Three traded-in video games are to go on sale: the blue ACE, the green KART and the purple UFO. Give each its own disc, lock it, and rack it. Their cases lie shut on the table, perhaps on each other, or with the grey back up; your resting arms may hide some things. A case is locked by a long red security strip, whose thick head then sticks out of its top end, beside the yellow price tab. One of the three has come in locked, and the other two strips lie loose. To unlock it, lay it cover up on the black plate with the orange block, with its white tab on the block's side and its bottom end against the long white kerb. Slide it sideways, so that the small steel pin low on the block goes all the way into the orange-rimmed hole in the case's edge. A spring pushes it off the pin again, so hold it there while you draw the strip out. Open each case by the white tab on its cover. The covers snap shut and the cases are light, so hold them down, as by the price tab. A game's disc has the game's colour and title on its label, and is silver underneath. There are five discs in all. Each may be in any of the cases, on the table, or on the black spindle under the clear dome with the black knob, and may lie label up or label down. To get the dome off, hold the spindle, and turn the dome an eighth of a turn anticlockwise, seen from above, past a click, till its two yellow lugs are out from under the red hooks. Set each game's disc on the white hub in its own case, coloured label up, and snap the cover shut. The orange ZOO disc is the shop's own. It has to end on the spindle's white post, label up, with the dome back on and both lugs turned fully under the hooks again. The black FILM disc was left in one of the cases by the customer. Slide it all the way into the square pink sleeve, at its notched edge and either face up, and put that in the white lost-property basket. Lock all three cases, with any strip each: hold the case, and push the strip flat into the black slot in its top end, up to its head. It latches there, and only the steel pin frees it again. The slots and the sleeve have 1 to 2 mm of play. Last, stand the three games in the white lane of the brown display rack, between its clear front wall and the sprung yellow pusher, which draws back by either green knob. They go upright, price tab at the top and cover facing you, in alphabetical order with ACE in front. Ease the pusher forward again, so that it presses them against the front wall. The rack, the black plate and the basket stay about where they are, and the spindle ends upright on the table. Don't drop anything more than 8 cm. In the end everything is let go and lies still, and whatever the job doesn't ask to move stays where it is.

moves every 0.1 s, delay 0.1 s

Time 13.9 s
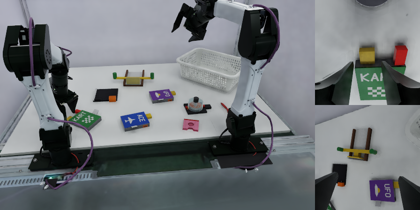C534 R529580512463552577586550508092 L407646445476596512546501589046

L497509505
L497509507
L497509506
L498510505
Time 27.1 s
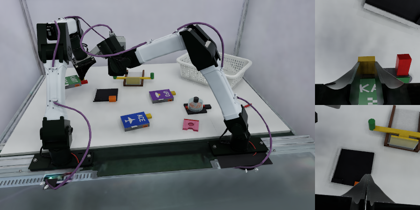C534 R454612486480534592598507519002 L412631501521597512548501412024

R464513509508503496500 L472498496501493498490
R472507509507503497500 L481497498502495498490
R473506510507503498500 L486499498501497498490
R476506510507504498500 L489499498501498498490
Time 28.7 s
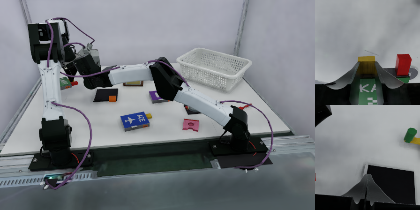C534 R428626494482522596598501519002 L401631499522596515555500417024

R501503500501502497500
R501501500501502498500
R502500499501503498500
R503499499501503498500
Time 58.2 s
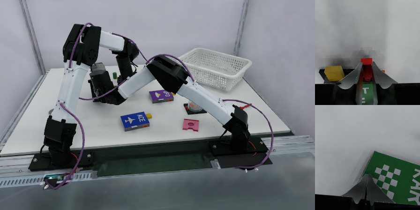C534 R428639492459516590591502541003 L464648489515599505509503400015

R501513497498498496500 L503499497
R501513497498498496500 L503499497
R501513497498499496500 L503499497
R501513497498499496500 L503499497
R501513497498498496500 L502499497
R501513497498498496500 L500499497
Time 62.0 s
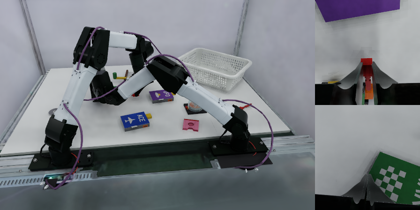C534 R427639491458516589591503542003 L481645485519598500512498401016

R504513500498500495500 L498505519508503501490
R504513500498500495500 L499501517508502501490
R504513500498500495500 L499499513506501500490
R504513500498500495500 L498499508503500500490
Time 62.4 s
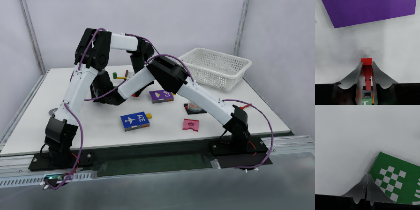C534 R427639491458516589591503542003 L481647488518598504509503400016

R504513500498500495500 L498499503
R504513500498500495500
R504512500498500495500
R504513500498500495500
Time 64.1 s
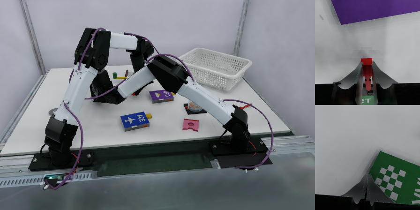C534 R427639490458519589590500543003 L480645490518598507509506401016

R504455502500501499500 L476436521517499493490
R502451504 L473444522515499495490
R500449506503502505500 L473456522513500497490
R499449507503502507500 L473465523510500499490
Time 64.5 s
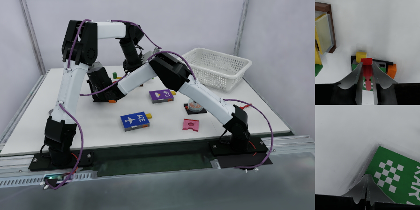C534 R428640489458526587589495545003 L472629496524595521513519403016

R499449507504502508500 L472465523510500499490
R499449507504503508500 L470461525511500500490
R499449507504503508500 L478471517508500500490
R499449508504503508500 L475474514507500501490
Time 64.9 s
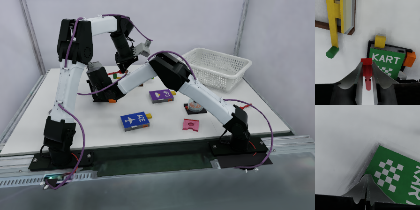C534 R428640488458526587589494545003 L463621504524593529517526405016

R499448508504503508500 L472477515506499502490
R498450508504502509500 L466477518506499502490
R497450508505502510500 L473480515505499502490
R495451509505502512500 L469489514503498503490
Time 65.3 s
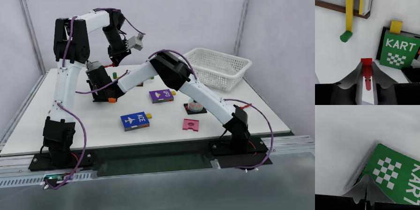C534 R429639488459529586589492545003 L454614510522591535519531407016

R494455509505502512500 L468498511501499504490
R495464508505502510500 L464500513501498504490
R497479507504502507500 L472501511501499504490
R500494505502502504500 L466501510501498504490
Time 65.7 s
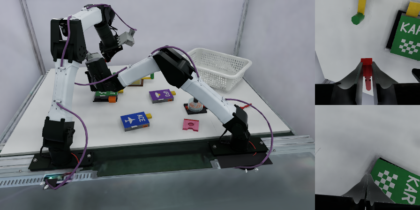C534 R427628489457523587589498545003 L444612513519591538522533408016

R502503504 L465502508500498504490
R502506502 L459503508500497505490
R501507501 L469503507500498504490
R501508500 L466507503499498504490
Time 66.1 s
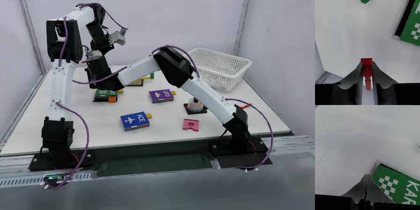C534 R427625489457520588590500544003 L432612516516591539525534410016

R501509500 L465510499498498504490
R501509499 L461513498498497504490
R501508499 L470513497498498504490
R501508499 L469517494496498504490
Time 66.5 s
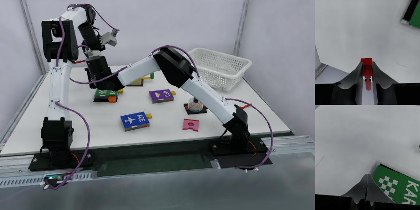C534 R427625489457519588590500544003 L421614516512592537529533410016

R501508500 L470517492497498504490
R501508500 L467520490496498504490
R501508499 L475516492497499503490
R500508499 L473513492498499503490
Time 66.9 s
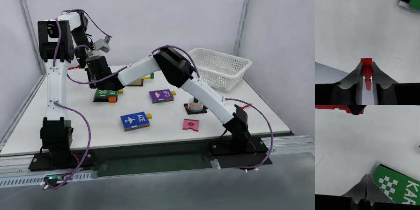C534 R427625489457519588590500544003 L412621512509595530532526409016

R500508499 L475517491497499503490
R501507500 L473526486494499502490
R501507500 L481518490496500502490
R501507500 L482522490495499501490
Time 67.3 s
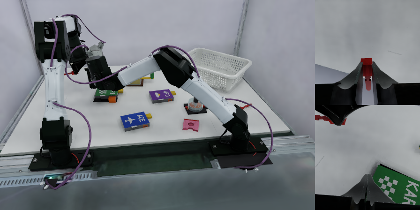C534 R427625489457519588590500544003 L404627507507597525534521408016

R500507499 L485530489493500501490
R500506499 L486539486489500500490
R500504499 L489545486487500499490
L491543487486500498490
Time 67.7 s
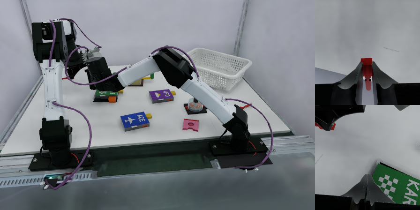C534 R427627489457520588590499544003 L399633504507598519536515408016

L494536487486500498490
L498524490489501498490
L500515495494501499490
L500511497496502500490
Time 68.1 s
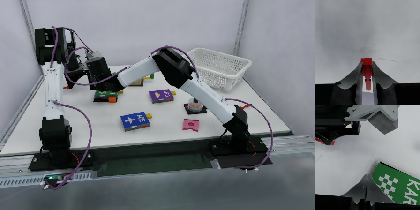C534 R427627489457520588590499544003 L397644502509599508538504407016

L500511499
L500513501
L500512500
L500511500
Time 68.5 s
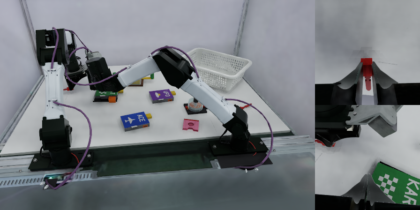C534 R427627489457521588590499544003 L397647502509599506537502407016

L500510500
L500511500
L500511499
L500511498
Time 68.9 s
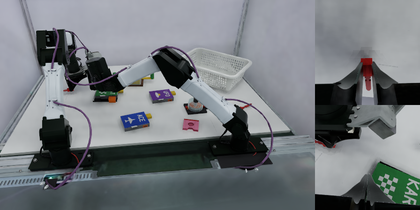C534 R427627489457521588590499544003 L397648502509599506537502407016

L500511496
L501511496
L501511495
L500508497
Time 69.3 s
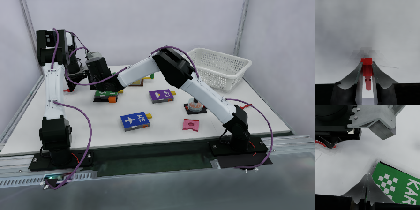C534 R427627489457521588590499544003 L397649502509599505537502407016

L500505498
hold
hold
hold
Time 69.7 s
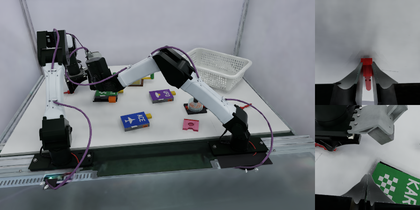C534 R427627489457521588590499544003 L397651502509599504536500407016

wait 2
L500499500500499500519
L500499500500499500519
L500499500500499500518
hold
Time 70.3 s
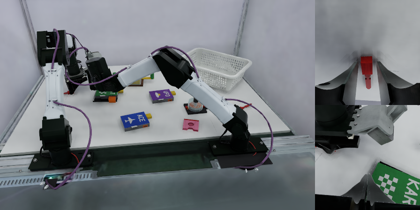C534 R427627489457521588590499544003 L396651502509600504536500407033

hold
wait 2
R502492500500500499508 L501491496499500499500
R503485499499500497508 L502483492497500499500
R506470499498500496515 L501480496499500499500
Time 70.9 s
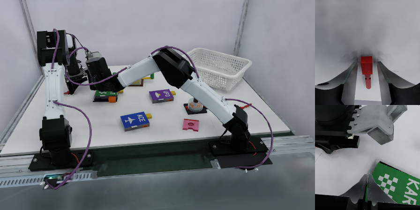C534 R427628489458521588590498544007 L396651501509600504536500407034

R508453499498501497510 L501477501501500500500
R506442501499501501507 L500481503
R516434501496504506509 L500485502
R528438501493507509509 L500489501
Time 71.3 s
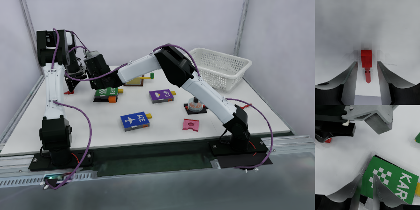C534 R430626488460528587589492544020 L396647502509600504536500407034

R534450501491508508506 L501492499
R543467500488510506510 L501493499
R549485499486510503509 L500493500
R554499495483511500507 L500493500
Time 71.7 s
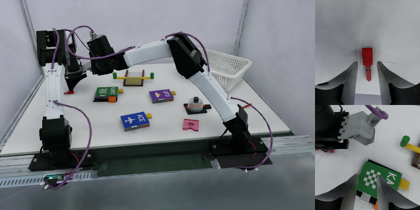C534 R438611488463532587592501539033 L396646502509600504536500407034

R542501495487508500500 L500493500
R541497494487508502510 L501496500
R542495492486509503509 L501497500
R547494491484510503506 L501497500
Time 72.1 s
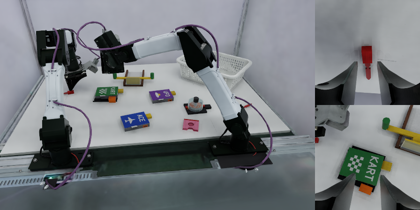C534 R451612486471543585595504530042 L396645502509600503536500407034

R550491492483511505500 L506491499
R553492491483512505500 L512484498502500499500
R549496490483512505500 L515481497
R546498489483512505500 L526472497504500498506
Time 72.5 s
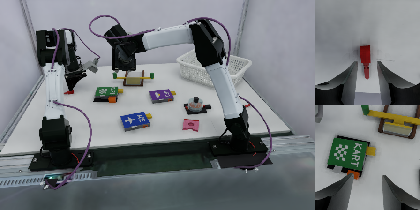C534 R465610485478555581598510519044 L397645501509600503537499407034

R544500488483512505500 L537466497506500498506
R543501488484512504500 L541467496507500497500
R543500489484512504500 L545470494507500496500
R541499489485512505500 L546475494507500495500
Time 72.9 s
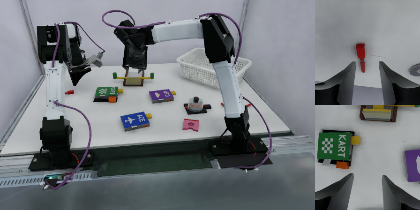C534 R476610483485565575599516507044 L405636500509599507536503407039

R541500489485512505500 L547478493506499495500
R532500490488509504500 L537484498506500495500
R530499490488510504500 L539485498507500495506
R530499489488510504500 L540486497507500494506
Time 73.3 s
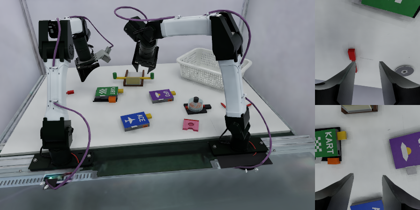C534 R486610481489573568598520494044 L416629497511599510536506407040

R535500489486512504500 L546484495507500494500
R531500491489510504500 L541485499507500494500
R531499490489510504500 L542485499507501494500
R531500489488510504500 L543487497507500493500
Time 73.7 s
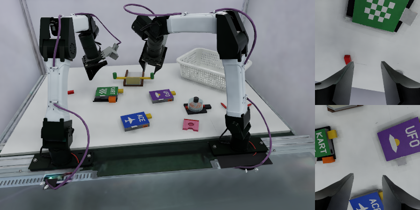C534 R494610480493579561596522483044 L427625494513598514536508407045

R533500488486511505500 L547487494507500493500
R528500490489510504500 L541488496506501493500
R529500489489510504500 L542486498507501492500
R528500487488511504500 L543487498507500492500
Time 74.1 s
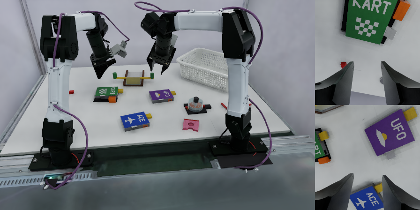C534 R502610479495584554593524472044 L438621492516597517535510407045

R532501487487512505500 L548487495507501492500
R527500489489510504500 L542489496506501492500
R527501488489510504500 L543488496506501492500
R527501487489510505500 L543489497506501491500
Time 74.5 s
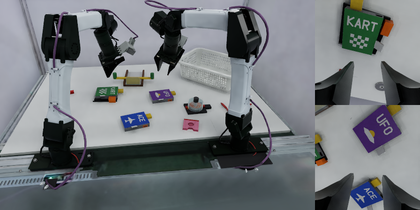C534 R510610478496588547588525460044 L449618489520596520534512407045

R531502487487512505500 L549489495506501491500
R526501488489510504500 L543490496506502491500
R524500488489511504500 L544489496506502491500
R524502486488511505500 L544489496505501490500
